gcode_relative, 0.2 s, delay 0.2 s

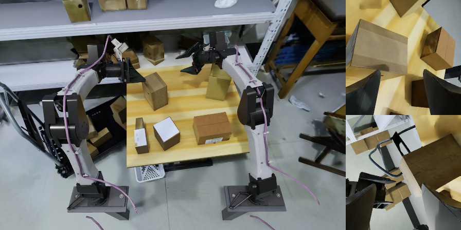R 541 -23 204, 42 77 -48, -34 -36 -87, 62. L 451 158 204, 34 -89 -30, -68 -45 58, 59. Camera -169 15 849, 55 0 -84, 0 -100 0

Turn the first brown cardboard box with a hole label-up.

T1 G91 G1 X-6.7 Y13.8 Z-19.6 A-0.4 B5.1 C-0.9 S60.6
T2 G91 G1 X0.6 Y2.7 Z-22.4 A-1.3 B3.0 C-0.6 S59.9
